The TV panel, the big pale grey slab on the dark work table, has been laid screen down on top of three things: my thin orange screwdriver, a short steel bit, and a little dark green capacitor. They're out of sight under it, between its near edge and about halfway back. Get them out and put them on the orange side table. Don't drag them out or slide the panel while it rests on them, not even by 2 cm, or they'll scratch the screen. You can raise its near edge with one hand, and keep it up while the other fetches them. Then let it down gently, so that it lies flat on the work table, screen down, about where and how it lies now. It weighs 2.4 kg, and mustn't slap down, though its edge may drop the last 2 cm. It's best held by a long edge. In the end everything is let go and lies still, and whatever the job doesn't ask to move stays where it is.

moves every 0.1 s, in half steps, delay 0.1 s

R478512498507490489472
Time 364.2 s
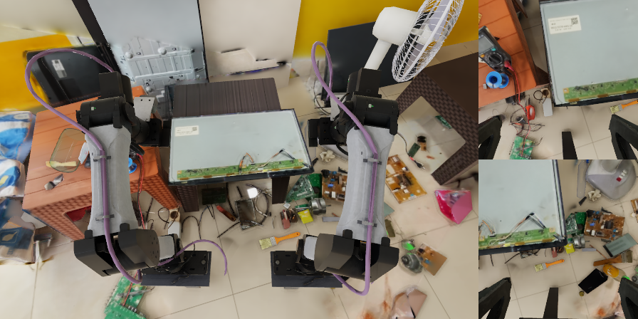C558 R558642357501589546600499501090 L437644358500589546600502497090

R456524495512480479472
R419544490525462460485
R403546495538452447500
R400550501550448438500
R405546513555452436500
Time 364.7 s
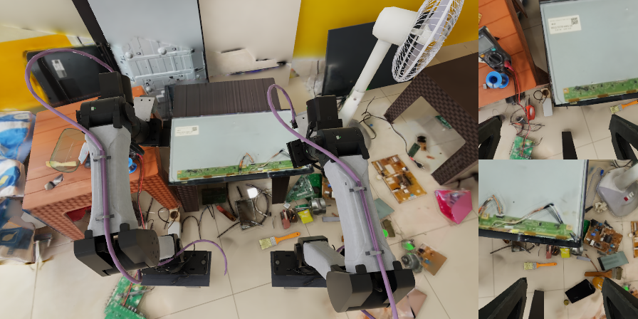C558 R543652352501586550596484524062 L437644358500589546600502497090

R409546521559456435500
R410544525562456437500
R409542523564456439500
R405538521566454443500
R401540521566452445500
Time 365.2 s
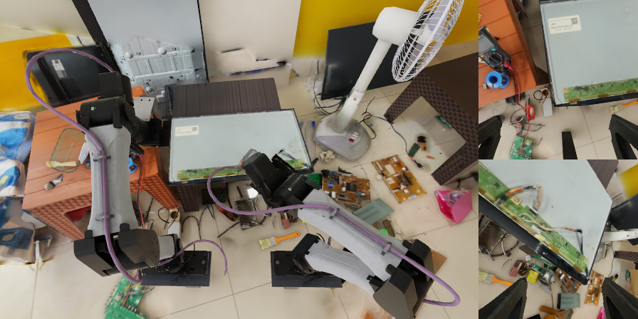C558 R520670348504569572562441552062 L437644358500589546600502497090

R397542522564450447500
R397544522562450449500
R395540520561448453500
R403528521554458468500
R409516523549464482500
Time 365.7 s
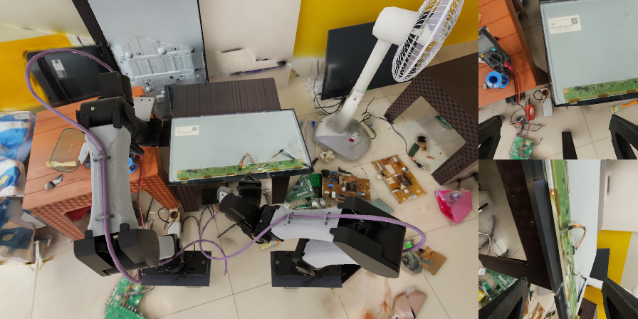C558 R501693347493545589502411546062 L437644358500589546600502497090

R425504522538478497500
R443492518529488510500
R461468515523496518500
R475462512517500519500
R486468507511502513500
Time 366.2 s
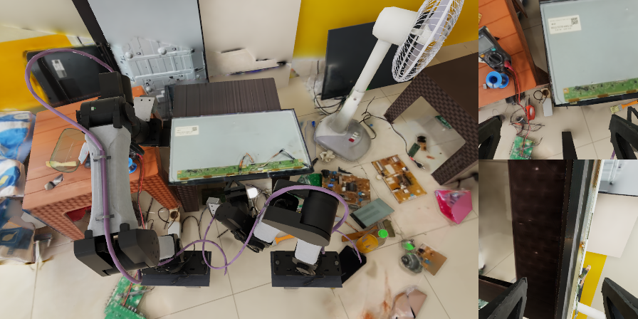C558 R490700349483534593488406532062 L437644358500589546600502497090

R494478504509504507500
R496484504506504506500
R496484504506504506500
R496488504504502504500
R496492502
